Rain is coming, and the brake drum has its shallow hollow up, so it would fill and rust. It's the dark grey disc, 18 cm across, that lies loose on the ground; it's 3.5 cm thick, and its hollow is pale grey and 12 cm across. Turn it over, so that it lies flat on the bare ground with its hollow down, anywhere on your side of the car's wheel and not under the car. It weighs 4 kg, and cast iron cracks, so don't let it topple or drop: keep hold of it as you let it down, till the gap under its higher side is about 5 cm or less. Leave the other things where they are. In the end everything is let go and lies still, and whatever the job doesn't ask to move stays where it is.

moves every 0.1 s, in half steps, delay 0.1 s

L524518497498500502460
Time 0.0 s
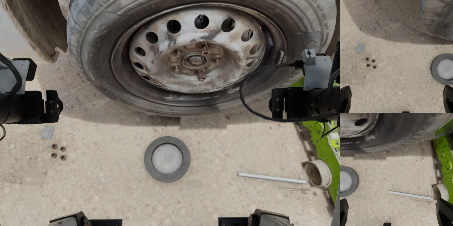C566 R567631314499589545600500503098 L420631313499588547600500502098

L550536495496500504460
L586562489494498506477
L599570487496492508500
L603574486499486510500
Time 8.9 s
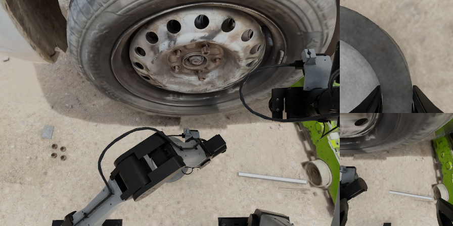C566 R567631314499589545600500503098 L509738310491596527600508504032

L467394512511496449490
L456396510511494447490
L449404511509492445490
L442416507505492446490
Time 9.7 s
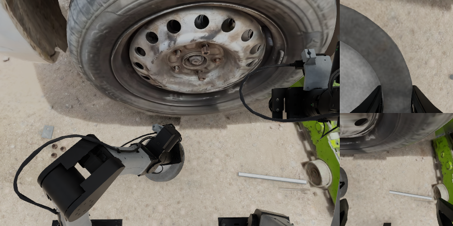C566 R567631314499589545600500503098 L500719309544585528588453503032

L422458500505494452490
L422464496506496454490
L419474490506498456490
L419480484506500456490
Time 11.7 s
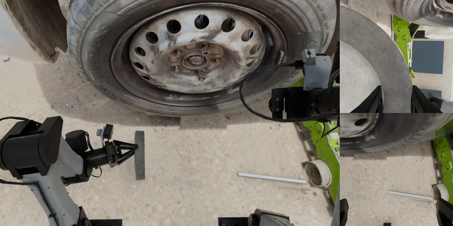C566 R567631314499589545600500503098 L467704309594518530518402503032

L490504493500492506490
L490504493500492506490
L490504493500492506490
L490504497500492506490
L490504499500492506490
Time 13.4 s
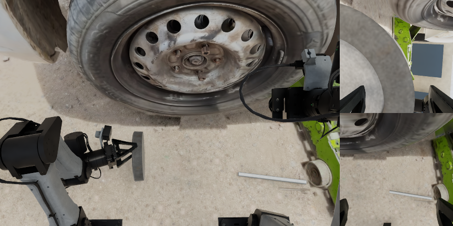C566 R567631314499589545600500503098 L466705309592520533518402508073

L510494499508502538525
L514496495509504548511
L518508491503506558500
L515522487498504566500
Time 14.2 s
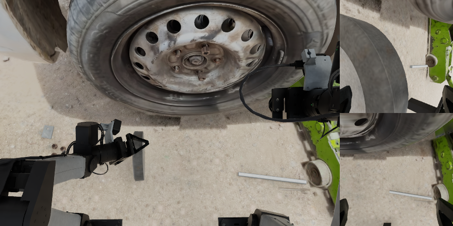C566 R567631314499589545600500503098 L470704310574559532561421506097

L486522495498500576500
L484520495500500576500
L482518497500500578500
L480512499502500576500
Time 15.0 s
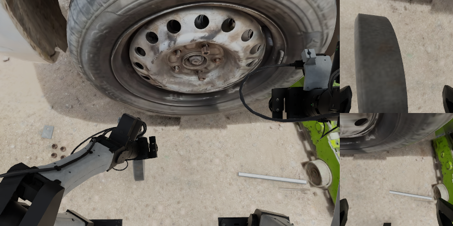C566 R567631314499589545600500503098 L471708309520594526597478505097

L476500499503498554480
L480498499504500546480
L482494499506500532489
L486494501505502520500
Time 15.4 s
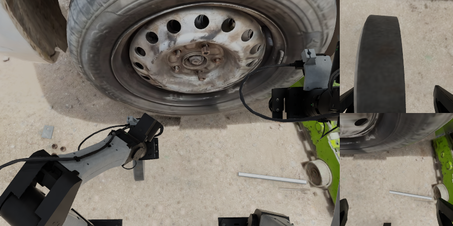C566 R567631314499589545600500503098 L470710309496597525600502506078

L490492501505502512500
L496492504506504508500
L498492504506506508500
L500492504506506506500
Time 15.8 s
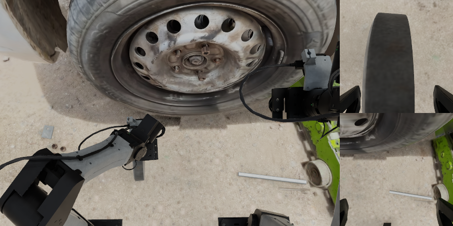C566 R567631314499589545600500503098 L468710309493596525600505507078

L502492504504506506500
L502492502504504504500
L502494502
L502496502
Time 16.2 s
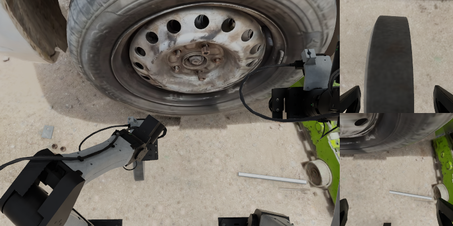C566 R567631314499589545600500503098 L468710309491596527599508506078

L502496502
L502496502
L502496502
L502496502
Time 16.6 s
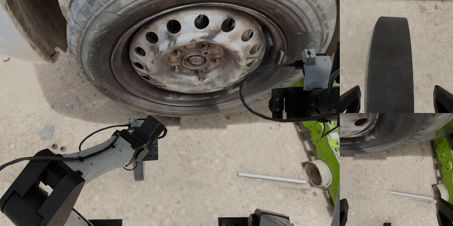C566 R567631314499589545600500503098 L468709309490596527599508506078

L502496502
L502496502
hold
hold
hold
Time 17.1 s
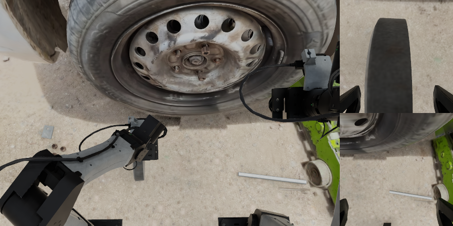C566 R567631314499589545600500503098 L468709309491596528600508506078

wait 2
L494500502504504500467
L488500509508506500467
L486502507506506498460
L484506501504504498460
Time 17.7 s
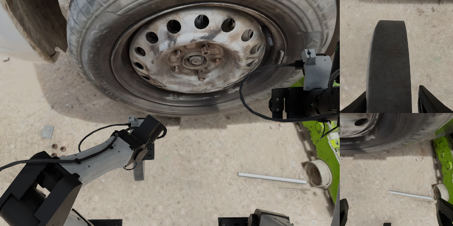C566 R567631314499589545600500503098 L468708309491595529600509504041

L486506503501502488465
L482506501501502484466
L468504500501502474466
L456504498500500466466
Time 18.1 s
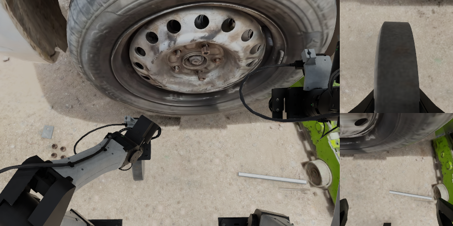C566 R567631314499589545600500503098 L465708310497595531600502502034

L446506497500500458490
L442508497502502454490
L438514495503504450490
L438518497505506446490
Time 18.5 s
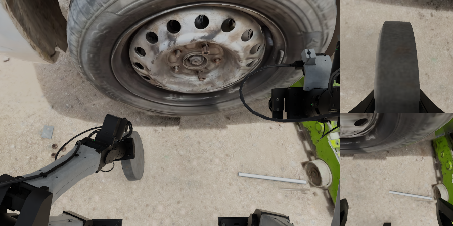C566 R567631314499589545600500503098 L455708309520593530597477507034

L440522497505508446490
L444526499507512446490
L448530501511514445490
L450532501515514445490
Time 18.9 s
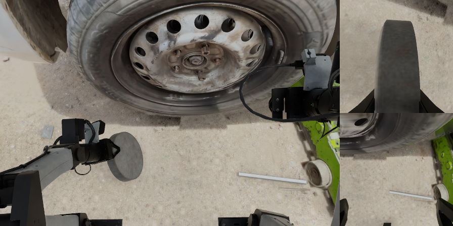C566 R567631314499589545600500503098 L444712309547583531584447512034

L456536500517516445490
L460538502519516447490
L466538504521516449490
L470536504524516453490
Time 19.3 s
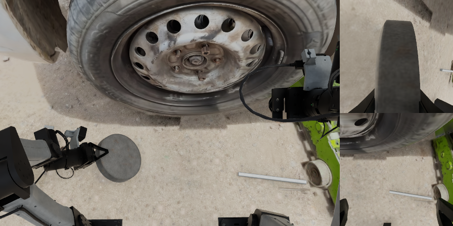C566 R567631314499589545600500503098 L434719308570563532562423515034

L478534505524514459490
L482534503524512463490
L488528503524508469490
L492526502523506473490
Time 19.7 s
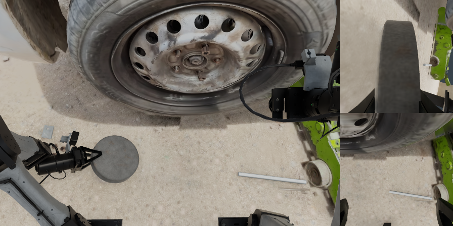C566 R567631314499589545600500503098 L429726308584545532543411512034

L498520502521506481490
L500518506519504487490
L502514506518504493506
L504514504516502497500
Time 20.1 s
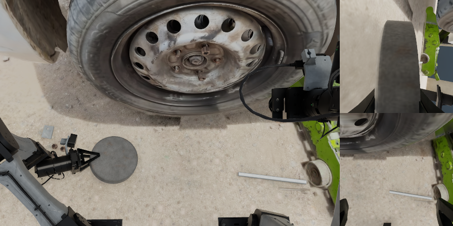C566 R567631314499589545600500503098 L427729308587536532535407509034

L504514504514500499509
L508506502510498495500
L510500499508498496500
L512492499506496492500
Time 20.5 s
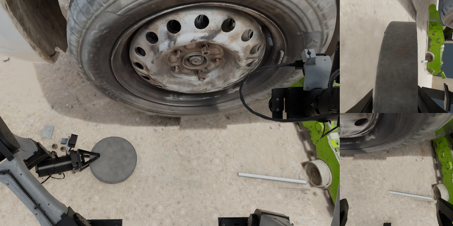C566 R567631314499589545600500503098 L426732309587538532539408504038

L512490499506496492500
L512490499506496492500
L512490499506496492500
L512490499506496492500
L512490499504496492500
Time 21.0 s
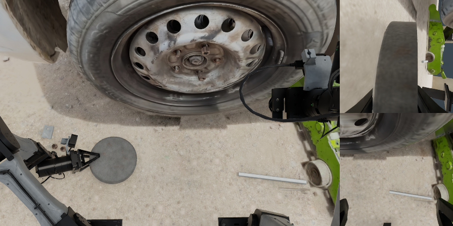C566 R567631314499589545600500503098 L426732309587538532539408503038

L512490499504496492500
L512490499502496492500
L512490501502496492500
L512490501500498492500
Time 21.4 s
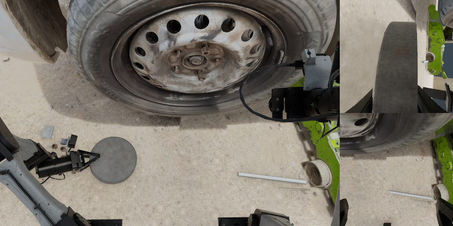C566 R567631314499589545600500503098 L426732309587538533539408502038

L512490501500498492500
L512490501500498492500
L510496501500498496514
L510502501500498502500
L510494499496494504506
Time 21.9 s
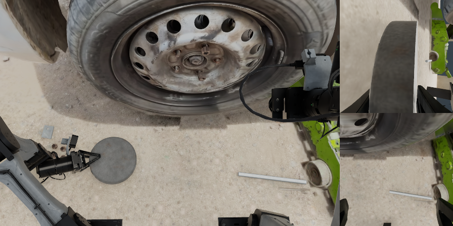C566 R567631314499589545600500503098 L426737308585544530547412496053

L510466503492486498500
L506464504492486506510
L504462504491488513510
L492464500491490521514
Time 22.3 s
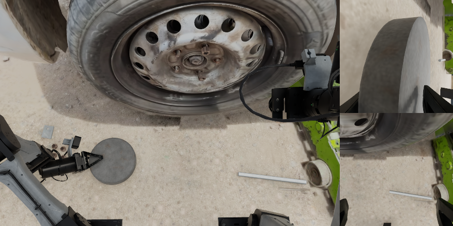C566 R567631314499589545600500503098 L427737308580551533555416496062

L478468501489490525508
L460470500491488523500
L444474501495488520500
L428470504499486516500
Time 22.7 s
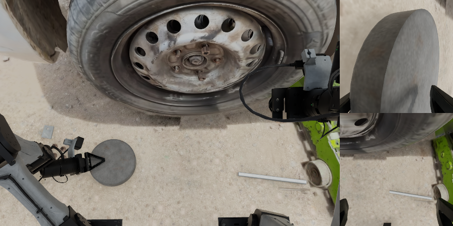C566 R567631314499589545600500503098 L426737305572563528566425499071

L416468502501486514500
L418450502503488514500
L428442498501492516500
L451432489495496520500
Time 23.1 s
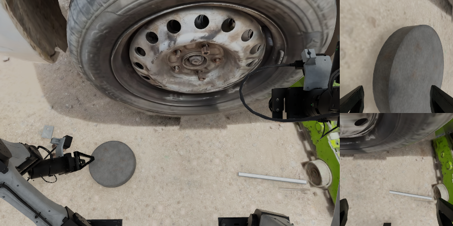C566 R567631314499589545600500503098 L416732306566566534571430499071

L463422482489496525500
L473422481487496527500
L481428479483494525500
L485458477481492517500
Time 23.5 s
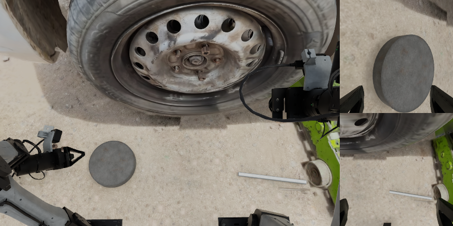C566 R567631314499589545600500503098 L411717307559572537579438495071

L489478477479490511500
L489498477480490507500
L489506481482490507500
L485508485484492507500
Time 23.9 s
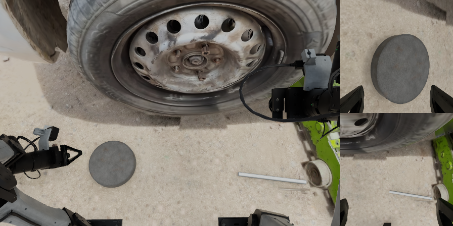C566 R567631314499589545600500503098 L412712306556575536581441497071

L483508489486492507500
L481508491488492509500
L482508493488492509500
L482506495490492509500
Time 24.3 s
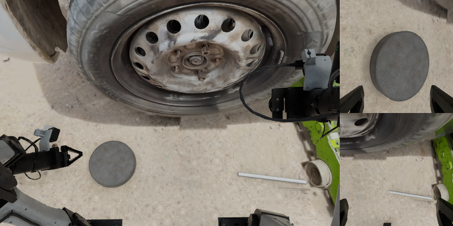C566 R567631314499589545600500503098 L412712305555576534581442500071

L486504497494494506500
L490504501
L494502502
L496502502
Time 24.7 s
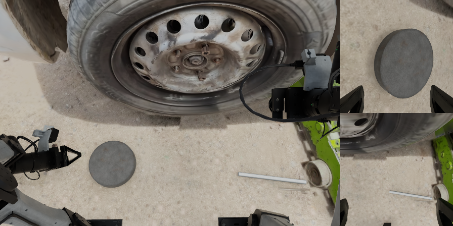C566 R567631314499589545600500503098 L410713304553579532582444503071

hold
hold
hold
hold
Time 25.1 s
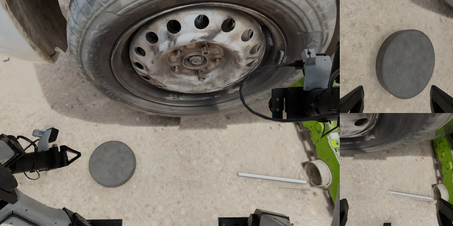C566 R567631314499589545600500503098 L410713304552579533583444503071

hold
hold
hold
hold
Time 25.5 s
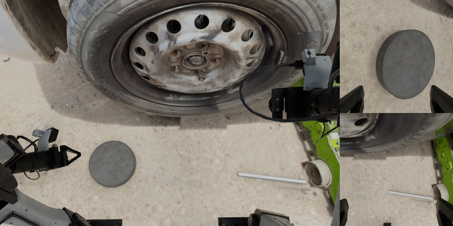C566 R567631314499589545600500503098 L410713304552579533583444503071

hold
hold
hold
hold
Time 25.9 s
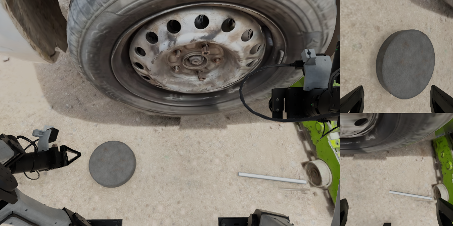C566 R567631314499589545600500503098 L410713304552579533583444503071

hold
hold
hold
hold
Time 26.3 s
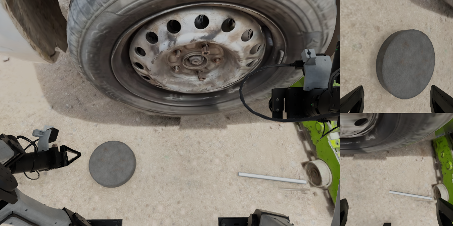C566 R567631314499589545600500503098 L410713304552579533583444503071

done
